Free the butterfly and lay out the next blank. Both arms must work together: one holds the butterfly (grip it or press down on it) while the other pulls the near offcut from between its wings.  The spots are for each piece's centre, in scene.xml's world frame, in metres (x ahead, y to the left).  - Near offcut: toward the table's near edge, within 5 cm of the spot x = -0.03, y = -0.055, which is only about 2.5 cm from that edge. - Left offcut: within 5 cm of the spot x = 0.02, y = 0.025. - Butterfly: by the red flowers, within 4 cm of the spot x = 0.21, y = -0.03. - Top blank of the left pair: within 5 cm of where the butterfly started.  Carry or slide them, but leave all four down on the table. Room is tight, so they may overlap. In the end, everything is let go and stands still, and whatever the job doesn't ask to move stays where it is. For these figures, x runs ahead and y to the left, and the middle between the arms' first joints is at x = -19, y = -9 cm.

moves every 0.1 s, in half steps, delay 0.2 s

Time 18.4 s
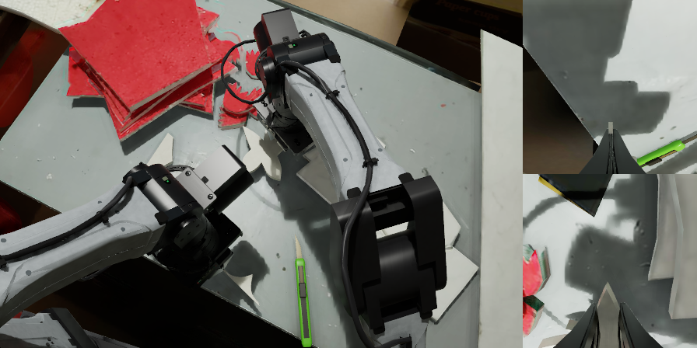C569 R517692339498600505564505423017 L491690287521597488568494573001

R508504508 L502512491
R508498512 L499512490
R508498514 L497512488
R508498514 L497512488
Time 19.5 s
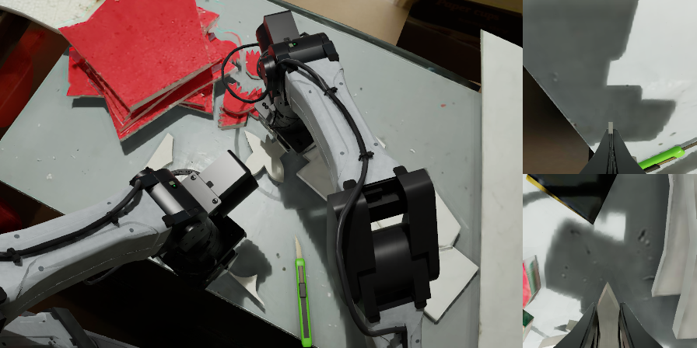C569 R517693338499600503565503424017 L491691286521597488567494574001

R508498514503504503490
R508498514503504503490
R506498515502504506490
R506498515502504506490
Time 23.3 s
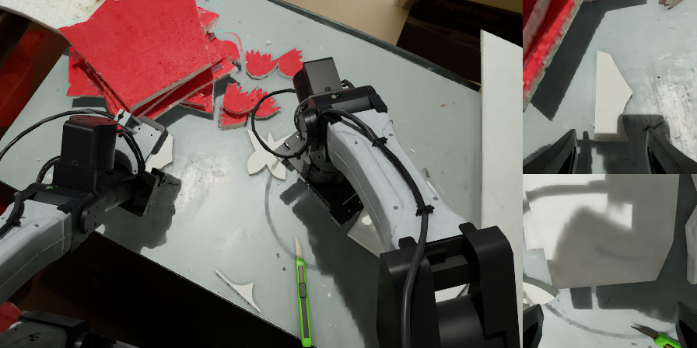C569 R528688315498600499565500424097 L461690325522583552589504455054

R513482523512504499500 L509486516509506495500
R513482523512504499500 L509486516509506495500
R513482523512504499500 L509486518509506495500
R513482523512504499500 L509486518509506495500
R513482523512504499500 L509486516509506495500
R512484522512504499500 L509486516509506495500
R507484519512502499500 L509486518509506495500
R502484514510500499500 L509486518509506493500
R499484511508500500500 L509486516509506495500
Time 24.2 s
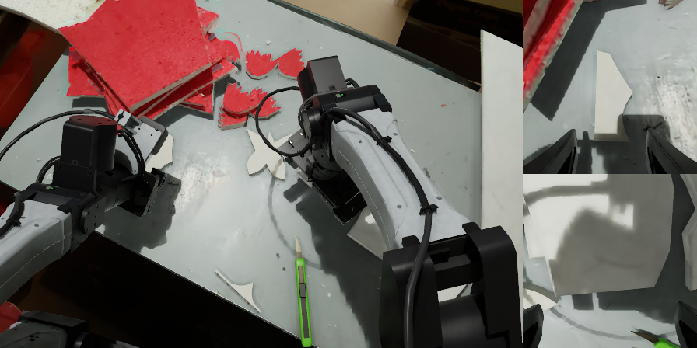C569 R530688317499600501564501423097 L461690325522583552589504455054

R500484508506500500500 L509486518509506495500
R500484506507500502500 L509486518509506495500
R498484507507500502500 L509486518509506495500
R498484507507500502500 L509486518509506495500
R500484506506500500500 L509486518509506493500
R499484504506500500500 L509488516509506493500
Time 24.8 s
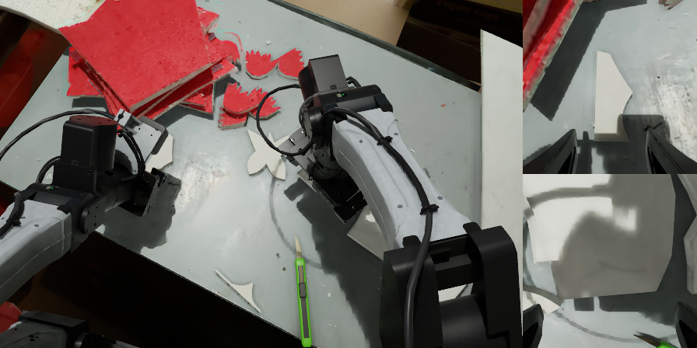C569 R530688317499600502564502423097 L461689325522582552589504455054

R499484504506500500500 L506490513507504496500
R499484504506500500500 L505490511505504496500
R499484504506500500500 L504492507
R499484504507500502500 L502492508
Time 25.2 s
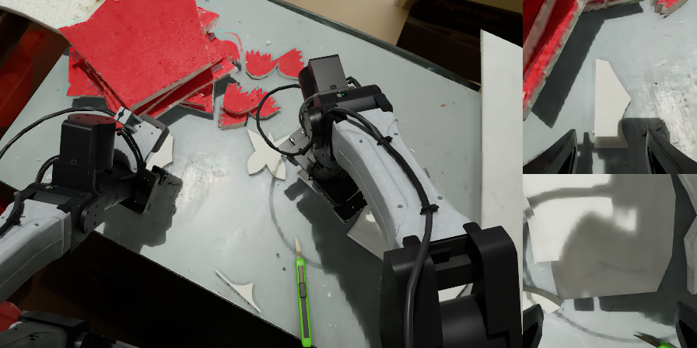C569 R530688317499600502564502423097 L462689327524581553589504454054

R499486504 L502494508
R499494502 L502494508
L502494508
R499504498 L502494508
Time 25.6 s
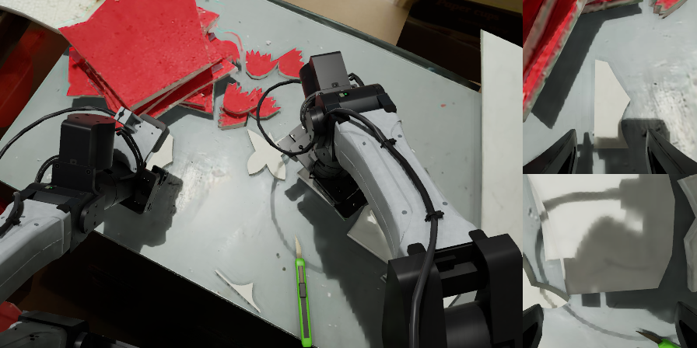C569 R530685318499600505564505423097 L462689326525581553588504453054

R499504498 L502494508
R499504498 L502494508
R499504498 L502494506
R499504498 L502494506
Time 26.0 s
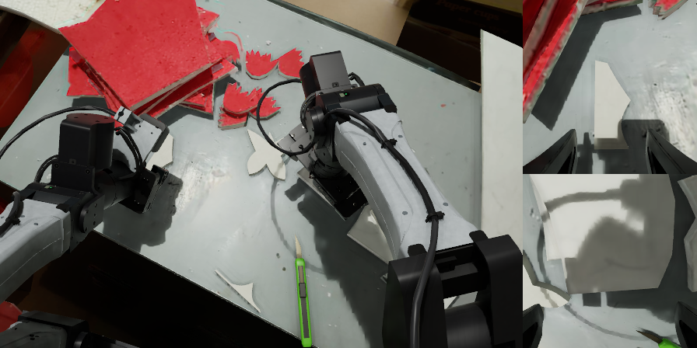C569 R530685318499600505564505423097 L462689327526581553588503453054

R499504498 L501494504
R499504498 L501496504
L501496504
L501496504
L501496504
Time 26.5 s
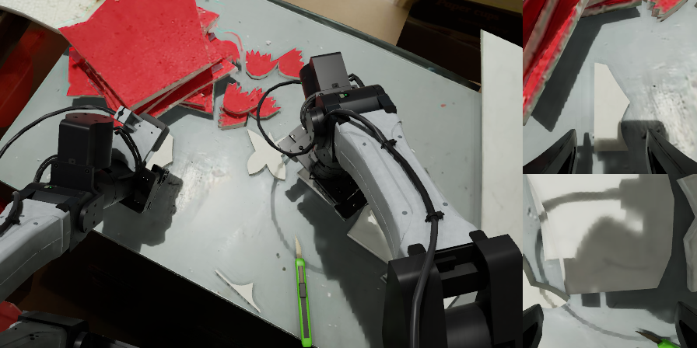C569 R530685318499600505564504423097 L462688327526580554588503453054

L501496504
R498506501498500499500 L495504505498496501500
R498510501496498499500 L490514509495496504500
R498516501494498500500 L492522508490496503500
R498522501493498498500 L494522510490496503500
R498530501491498498500 L497512513495498504500
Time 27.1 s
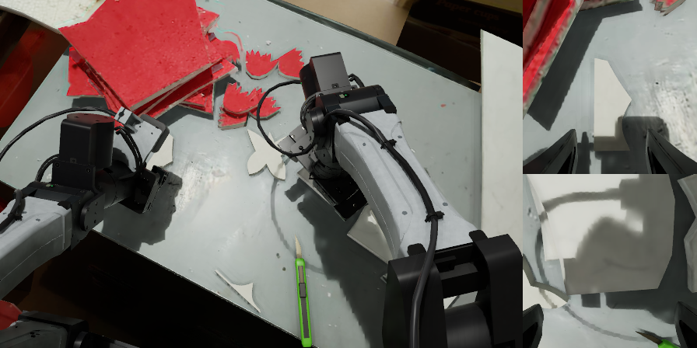C569 R530685318499600505564504423097 L461692326525583550588502453054

R498538501489500499500 L499506517497498503500
R498544501487500497500 L499502517497498503500
R496546501487498497500 L499502517
R497542503489500497500 L499502511
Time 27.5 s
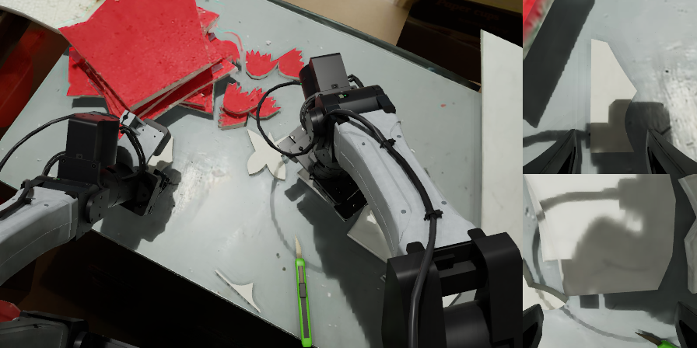C569 R530687318499600503564503424097 L461695326524585546588500453054

R497536505491500498500 L498504507497498503500
R496530507491500498500 L497504503497498503460
R496528509493500498500 L496502501497498503460
R496526509494500500500 L495502497495498504477
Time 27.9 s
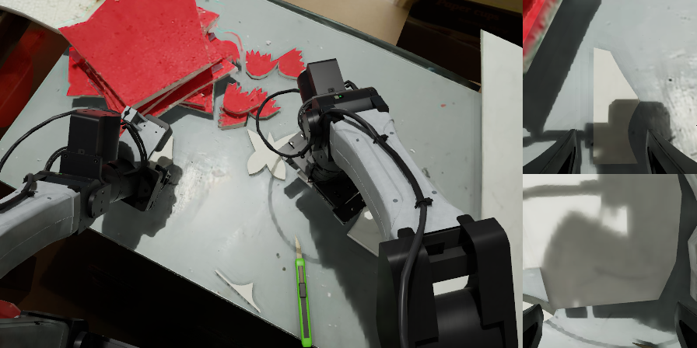C569 R530691317500600499564500423097 L461695328524585547588500453035

R497524505494500500500 L495500495495498504483
R497522505494500500500 L500488471495498504483
R497522505494500500500 L504474449494498502483
R496522507 L506464440495508504490
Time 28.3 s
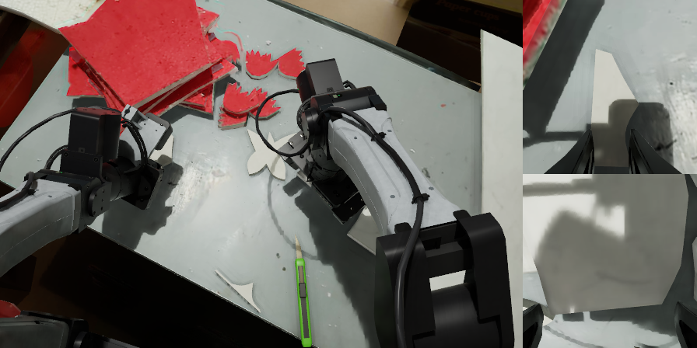C569 R530692317500600499564499423097 L462695328524585547588500453029

R496520507 L508468438495516504490
R496518507 L517484419495538505490
R497518505 L531492396497558505490
R497518505 L548498373502580506490
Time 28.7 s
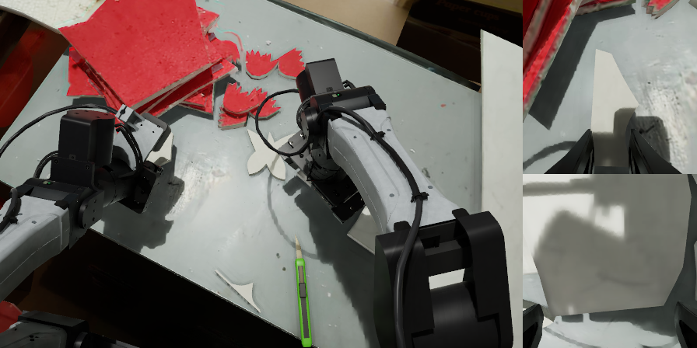C569 R530692318500600499564499423097 L463687324528582550585503448029

R497520503 L558502364505592505490
R497520505 L559518361502592506490
R497520503 L554532365500586506490
R497520503 L540546391491560507490
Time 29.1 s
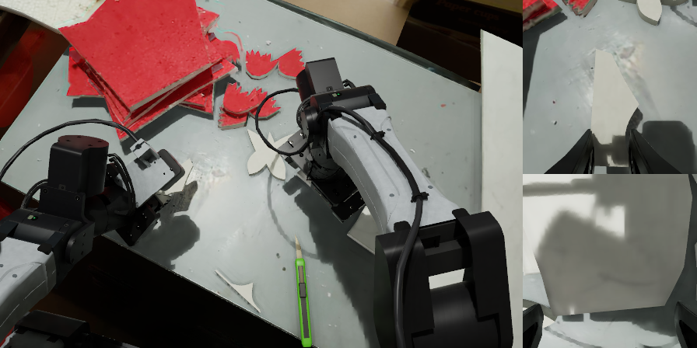C569 R530692318500600499564499423097 L470684310545578543559511420029

R497520503 L525552416487536506490
R497520503 L510538445487518504490
R497520503 L503524466490508503490
R498516501 L502510479494504502490
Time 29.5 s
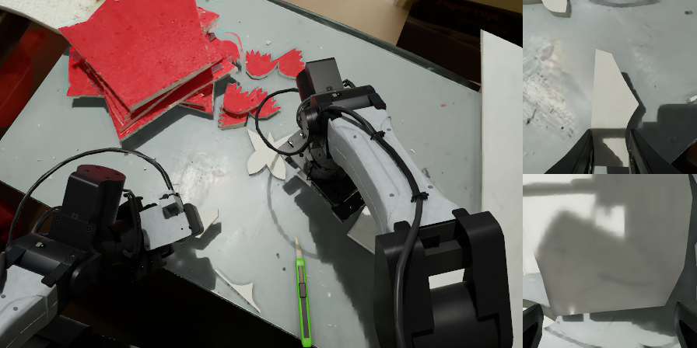C569 R530692318500600499564499423097 L476689298551580530537511408029

R499510498 L501510481494504502490
L501510481494504502490
L499510482494502502490
R499500496 L499510482494502502490
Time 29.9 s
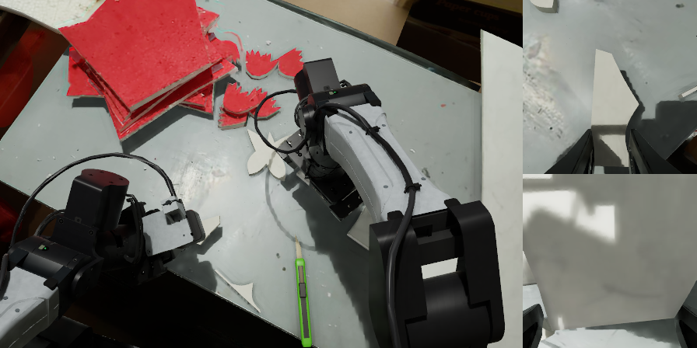C569 R530694319500600497564498424097 L476690297552580530536511407029

R499500496 L499510482494502502490
R500500494 L499512482494502502490
R500500494 L499510482494502502490
R500500494 L499510482494502502490
R500500494 L499510482494502502490
R500500494 L499510482494502502490
R500502492 L499510482494502502490
R500502492 L500508484494502502490
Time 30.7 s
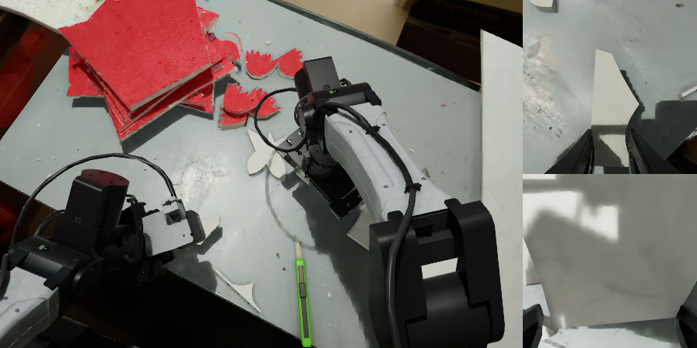C569 R529694319500600498564498423097 L476690297552580529536510407029

R500502492 L499506488
R500502492 L497504490
R500502492 L498504492
R500502492 L498504492
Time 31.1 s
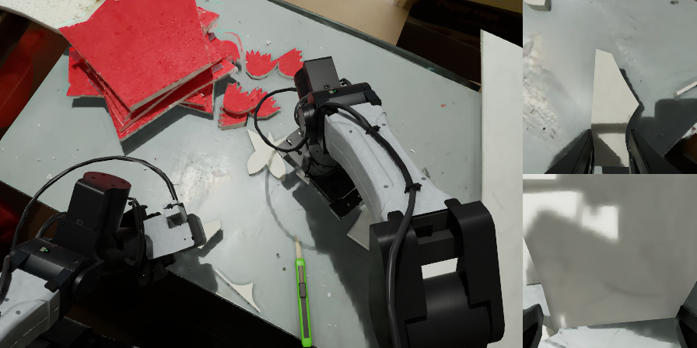C569 R530694319500600498564498423097 L476690296552581528535510407029

R500502492 L498504492
R500502494 L497504490
R500502494 L498504492
R499502496 L498504492
L498504492
L498504492
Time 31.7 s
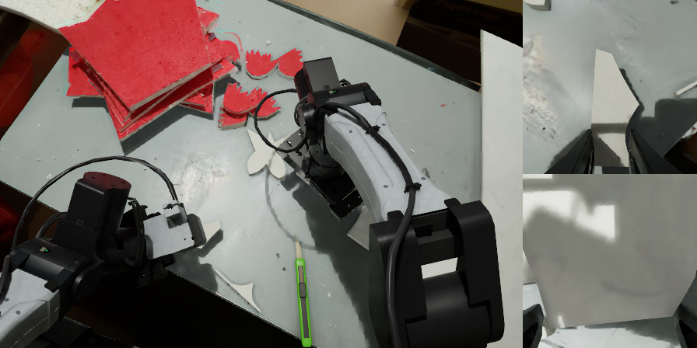C569 R530694319501600497564497424097 L476690296552581528535510407029

L498504492
R499500498500500500477 L497512488487500504490
R499500498502500499477 L496520485479500506490
R499500498502500499487 L497522488477500506490
R499498498500500500491 L499516496479500506490
R499486498500500500491 L504500507490500501490
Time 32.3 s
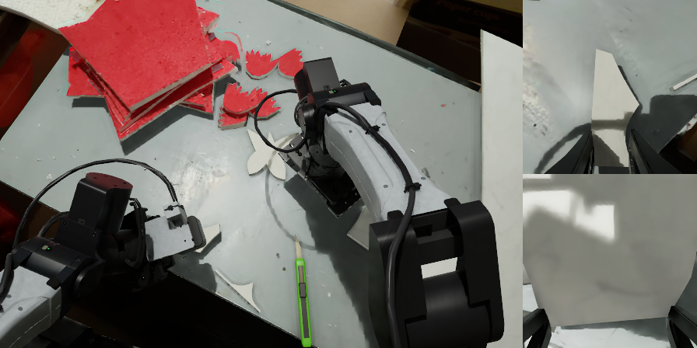C569 R530694319501600497564497424084 L475694293549584522535504406029

R499472498500500500491 L505494511494498500490
R500448500 L502494508498498501514
R499428502 L502494508498498501514
R487428499504496501490 L502474514508498498512
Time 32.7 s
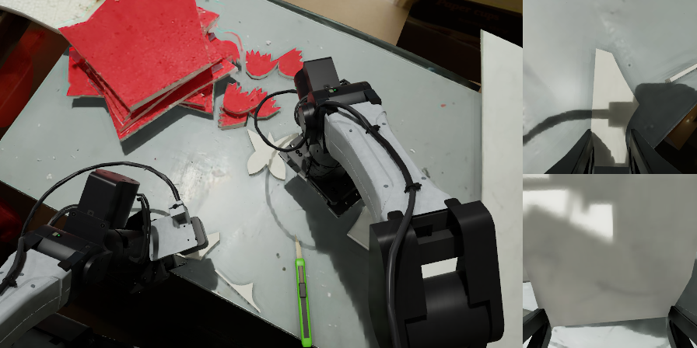C569 R530692318501600495564496424084 L475695293548586517535499406030

R477436492505492503490 L503460518517498495500
R446444486507480504490 L485434527512480499500
R417444486512470505490 L463418533502460501500
R383446489517456508490 L429418543488432508500
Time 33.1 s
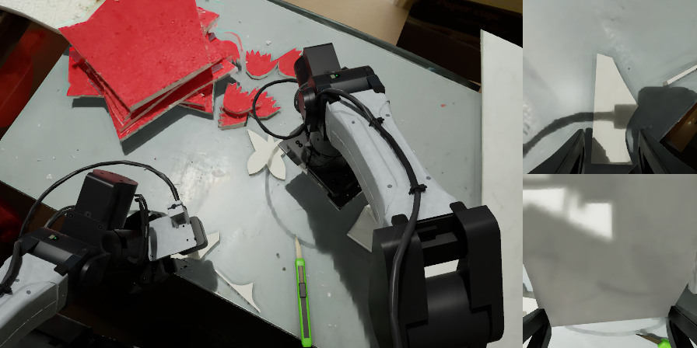C569 R529688318501600494565494425084 L476691294550584522535503406042

R366450489519450507490 L401424548478410512500
R358460490517446508490 L378436548471396514500
R357474492514444506490 L368442547466390513500
R361496491509444504490 L362446549466384513500
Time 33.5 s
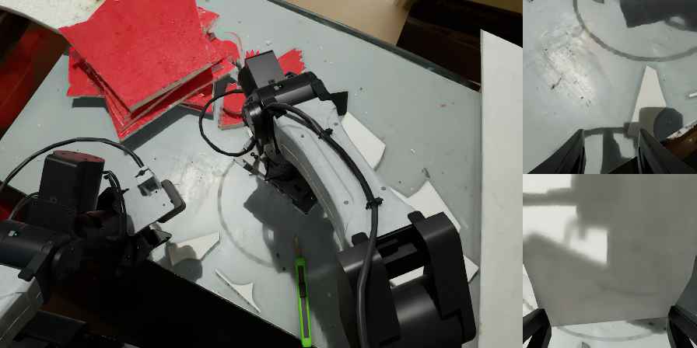C569 R509684315500600498582499443084 L465678302539585535566500425042

R369524485504446499490 L360452547464384514500
R389544481498458494490 L363456544467388515500
R404548483496468495490 L361454545471392514500
R435542491497482497490 L373458542481424514500
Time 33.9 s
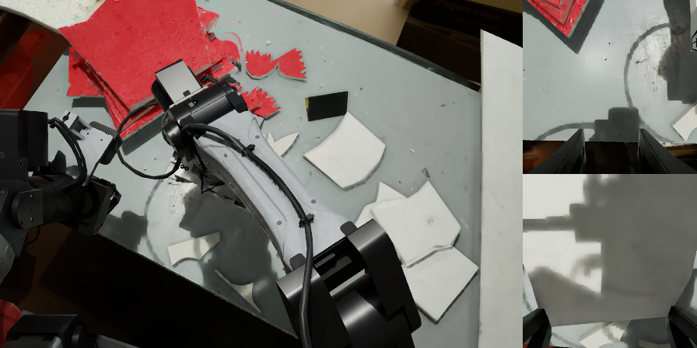C569 R486686314499600502595502468084 L445670312514592535596496473042

R461538494497490497490 L380458538489452511500
R482530497497496497490 L417472521494476508500
R489524499 L452484507496490507500
R494520500499498498490 L479492498496498507500
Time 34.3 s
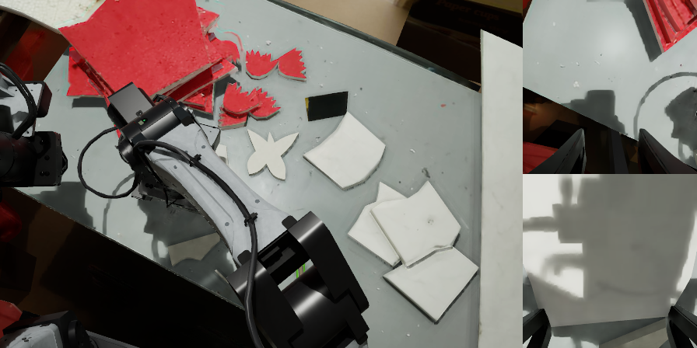C569 R477694312501600499597499475084 L428665319501595531600497506042

R494518502499498498490 L485492500498500507500
R494514502499498498515 L486490502498500507500
R492508502500498500515 L484490502498500507500
R494484502502498501511 L484490502498498507500
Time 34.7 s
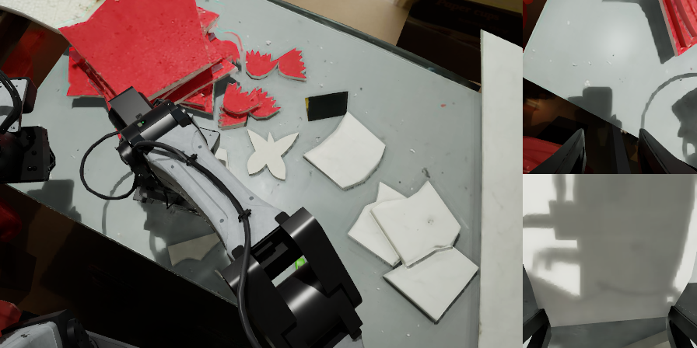C569 R477697312502600497597497475087 L427665319501596530600497506042

R494466502505498503500 L484490502498498507500
R494434502507498504500 L485490504500498506500
R492406502510498507500 L485490504500498506500
R516382498514498506500 L485490504500498506500
